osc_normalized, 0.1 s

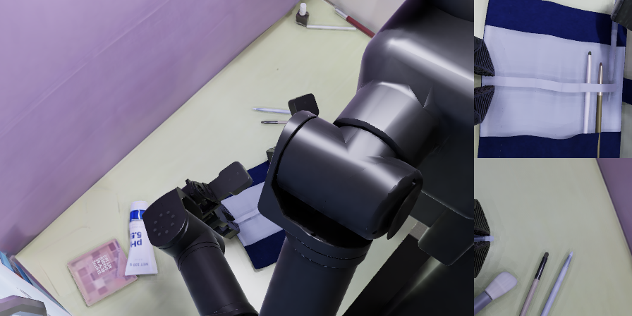R 257 -51 23, 60 -12 -79, -39 -91 -16, 7. L 226 146 17, -16 -40 -90, -93 36 0, 11. Camera -71 500 1220, 29 -36 -89, -78 -62 0

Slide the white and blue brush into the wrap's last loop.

[-0.072, 0.031, -0.003, 0.009, 0.010, 0.002, 1.00, 0.000, 0.000, 0.000, 0.000, 0.000, 0.000, 1.00]
